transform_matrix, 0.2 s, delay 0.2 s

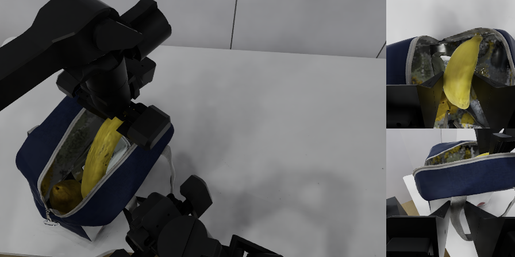R 175 58 148, 60 72 -35, 77 -63 2, 17. L 315 101 183, 15 8 -98, -51 -84 -15, 38. Camera -32 -49 673, 57 3 -82, 6 -100 0
right matrix: 0.201 0.775 0.599 0.175 0.282 -0.632 0.722 0.058 0.938 0.024 -0.346 0.148; gripper: 0.017
left matrix: 0.844 -0.514 0.154 0.315 -0.530 -0.844 0.083 0.101 0.087 -0.152 -0.985 0.183; gripper: 0.038

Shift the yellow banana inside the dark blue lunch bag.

right gripper: 0.000
left matrix: 0.844 -0.514 0.154 0.317 -0.530 -0.844 0.083 0.101 0.087 -0.152 -0.985 0.178; gripper: 0.037
